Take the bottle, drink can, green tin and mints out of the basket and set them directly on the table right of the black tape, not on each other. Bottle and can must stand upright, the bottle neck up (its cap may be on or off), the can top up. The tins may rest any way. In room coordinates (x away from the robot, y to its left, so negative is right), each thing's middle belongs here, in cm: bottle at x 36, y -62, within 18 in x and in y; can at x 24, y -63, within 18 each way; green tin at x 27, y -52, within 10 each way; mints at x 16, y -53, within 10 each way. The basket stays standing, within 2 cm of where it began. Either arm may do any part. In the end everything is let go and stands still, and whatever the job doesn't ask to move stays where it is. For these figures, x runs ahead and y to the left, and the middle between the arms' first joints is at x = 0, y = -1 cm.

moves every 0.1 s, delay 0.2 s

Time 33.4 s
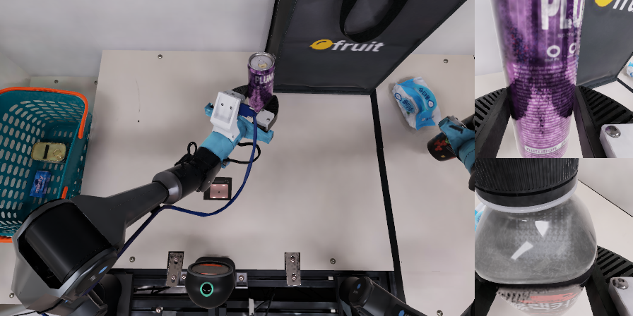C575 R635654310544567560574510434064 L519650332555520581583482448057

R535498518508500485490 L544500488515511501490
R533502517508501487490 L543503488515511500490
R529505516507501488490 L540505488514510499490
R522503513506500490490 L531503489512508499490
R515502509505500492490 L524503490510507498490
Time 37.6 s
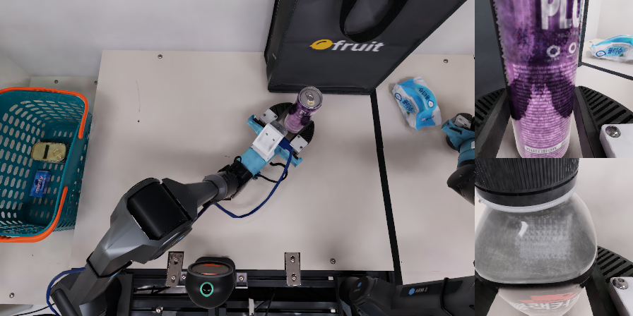C575 R654664318559545567575500434064 L544666326571503571571501429057

R500501500500500501524 L500500500500500500525
R504485504503500497506 L500514500497500503506
R508476507506500495500 L499524499495500505500
R508476507506500495500 L499523499496500505500
R506479507506500496500 L499521499496500504500
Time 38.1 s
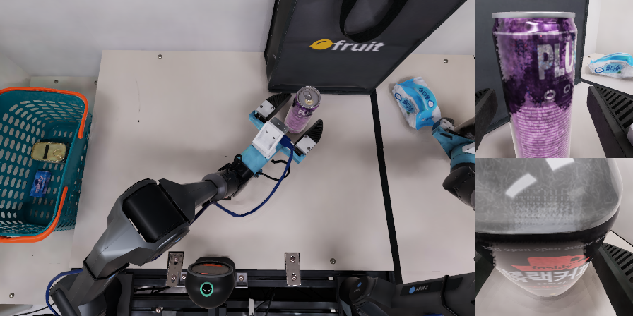C575 R652672316556553564575500434091 L544659327571496571571501429086

R502478501504500497500 L491506491497500503500
R497479494 L483491483498500502500
R495483491 L481481481
R492489487 L477471484500499499500
R490493485497501502500 L472469487500499498500
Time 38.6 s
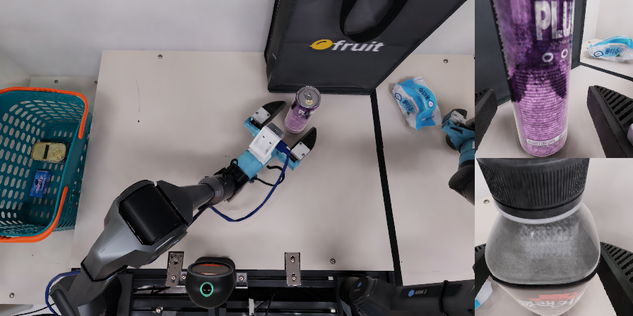C575 R653663318558545568576500435091 L542664324571504570570502429086

R487492483496500502500 L464471492498498497485
R485490483496500502500 L458474497496496497485
R484491484496499502500 L458477501495495497492
R480492486496498502500 L457480505494494497500
R477493486496497502500 L456485507492493498500
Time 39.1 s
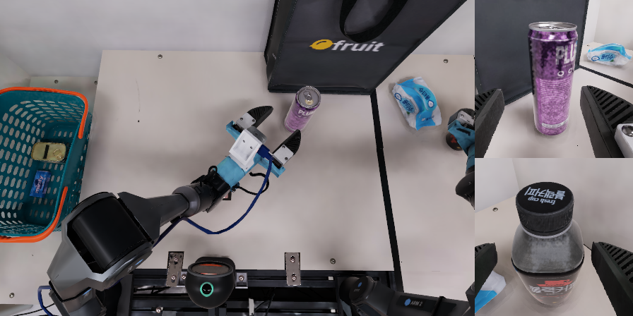C575 R649653314559544568576500435091 L529654317570507571571498430072

R476495487495497502500 L457488507492493498500
R473497490495496502490 L456490508491492498500
R471499491495495502490 L455491509490491497500
R472501492495495503494 L456492509491491497500
R471503493495494503500 L455493509491490497500
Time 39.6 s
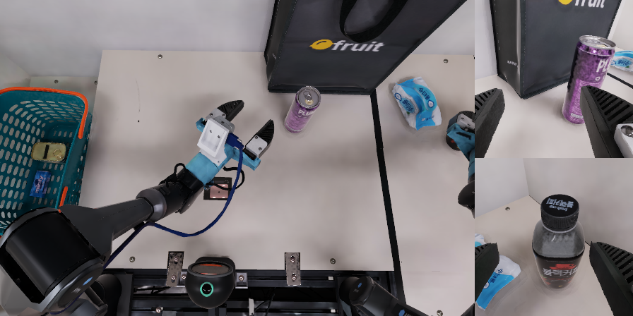C575 R641646310556545570578499438085 L512649320563514576578488438072

R470504494494493503500 L454495509490490497500
R469505495494493502500 L456495508490490497500
R469507495494493502500 L455496508490489497500
R468508496494493502500 L454497508491488497500
R469509496494493502500 L455497507491489497500
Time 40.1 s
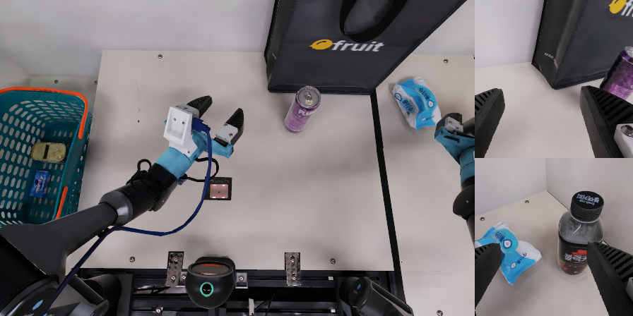C575 R630642308550547573583498445082 L495647323552523582585477452072

R469509496494493502500 L454498507491488497500
R469510496494492502500 L453498506490488497500
R470511496494492502500 L455499505491488497500
R469511496494492503500 L454499504491488497500
R468511497494492502500 L454500504491487497500
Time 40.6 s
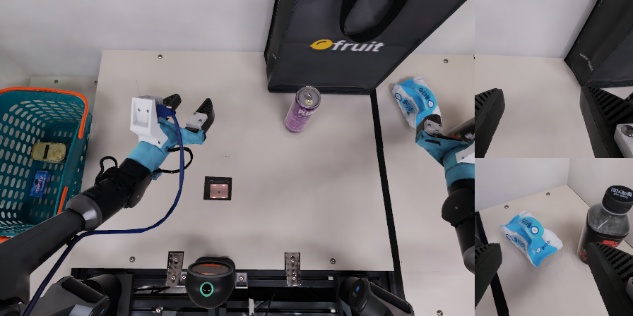C575 R618642308542550576588497453082 L477646326540532586590468471072

R469512497494492502500 L455500503491487497500
R469512497494491502500 L454500503491487497500
R469513496494491502500 L453498503491486496500
R470512496494491502500 L455496504492486496500
R470513496494491502500 L455495503493486497500
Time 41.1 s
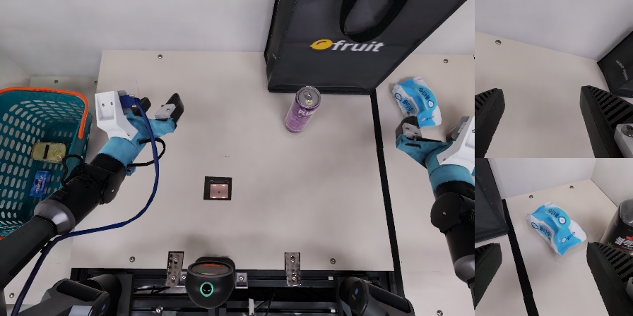C575 R608642309533553578593496463082 L460648327527543586592462490072

R469513497493491501500 L454496502493486497500
R471512497494492502500 L457496501493487497500
R471512496494492502500 L456496500493486497500
R470512496494492501500 L455497500493485498500
R472513496494492501500 L457497499493486498500
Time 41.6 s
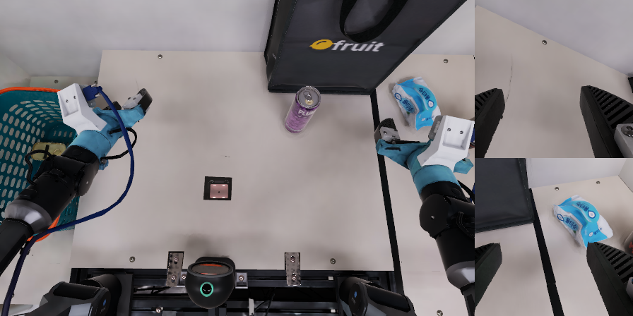C575 R595643309522556580597496476082 L441649327511554584589458516072

R472513495494492501500 L456499498493486498500
R472513495494492501500 L455500497492485497500
R471513496493491501500 L454502496492484496500
R471513496493491501500 L455504496492484496500
R471512497494491501500 L455509495491484497500
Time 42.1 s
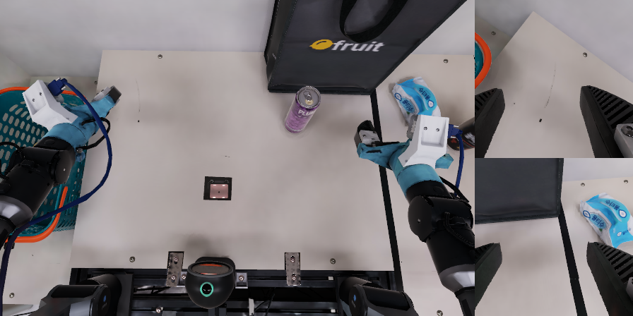C575 R583645310512559580599497488082 L423649326495563577582459539072

R470510498494491501500 L455513494490483497500
R470509499495491501500 L456516493490483497500
R470510500494491501500 L456517492490483497500
R472511500494492501500 L458520492490483498500
R473512500494492501500 L459522491489483498500
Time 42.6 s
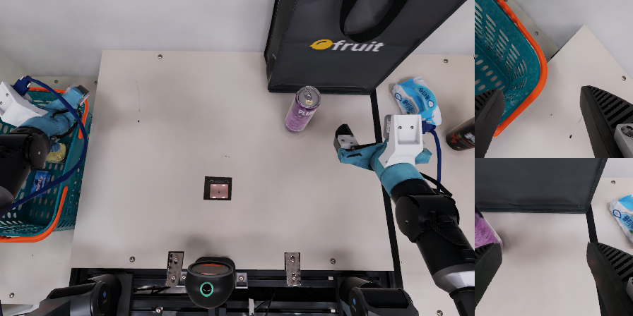C575 R571646309501562579600497501082 L406654324481573566568462562072

R475512500494493501500 L461525491489483497500
R476512500494494501500 L462527490489483497500
R478511500494494500500 L464530490490484497500
R480511501494495500500 L466533490490484497500
R483511501495495500500 L470530490491485498500
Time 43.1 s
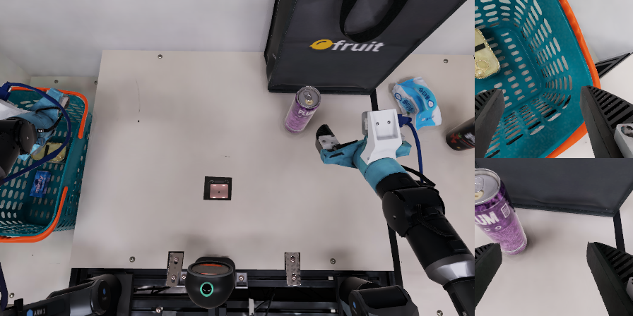C575 R561647311492564576599498512082 L391664320471583548550471581072

R485511500495496500500 L472531490491486498500
R486510500495496499500 L472532489491485498500
R487509501495496500500 L474530490491486498500
R488510501495497500500 L476531489491487498500
R489511500496497499500 L478528489492488499500
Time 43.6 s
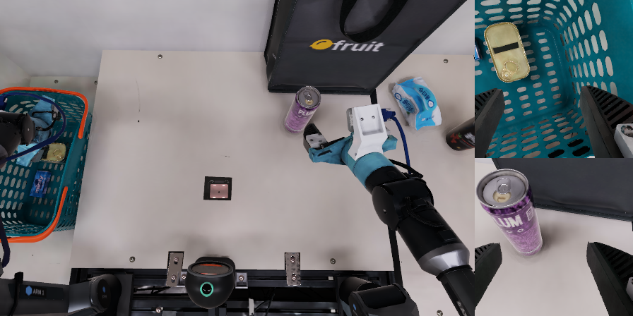C575 R554647312487566574598499518082 L380677317466589530531481593072

R490511499496497499500 L480525490493489499500
R492510499496498499500 L483521491494491499500
R494508500496498499500 L486515493496493499500
R493508500496498499500 L488512493497494500500
R493509499496498499500 L490510494497495500500
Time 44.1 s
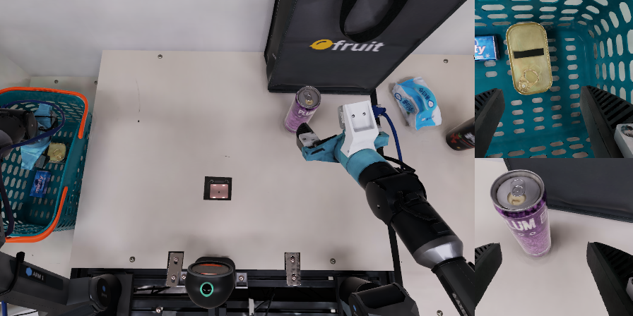C575 R550648313485566573598500521082 L373688313465592516517489598072

R493510498496498499500 L491509495497495500500
R495510498496498499500 L492507495497496500500
R496510499496498499500 L492506495498497500500
R495510499496498499500 L492506494498497500500
R494510499496498499500 L492507494497496500500
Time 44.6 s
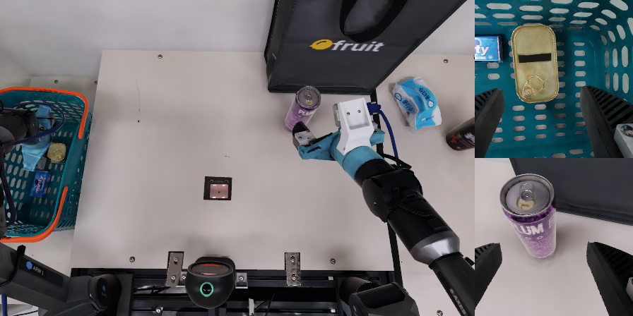C575 R548648314483567573597500523082 L371692313465593512512492599072

R493510499496498499500 L492508495497496500500
R495509498496499499500 L493505495498497500500
R497509497496500500500 L494503495
R499509497496500499500 L495501496
R499510497496499499500 L496500497
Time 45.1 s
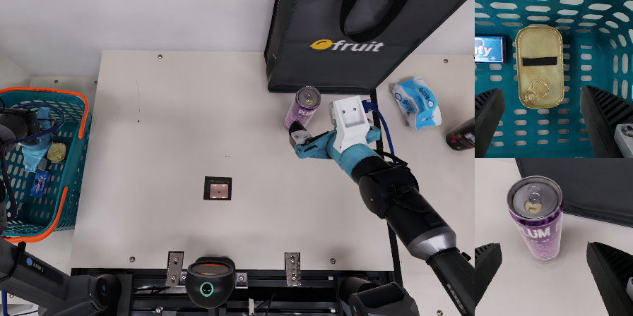C575 R546648315482567572597500524082 L370695312465593509509494599072

R499510497496499499500 L497500497
R500510497496499499500 L496501497
R500508497 L497501497
R500505498 L498500498
hold
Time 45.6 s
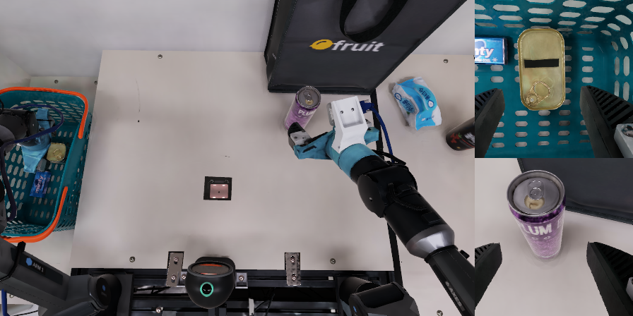C575 R546649314482568571597500525082 L369695311465593509508494599072

hold
hold
hold
R495505511501500500500 L498512501497500499500
R490510522 L495524502494499499500
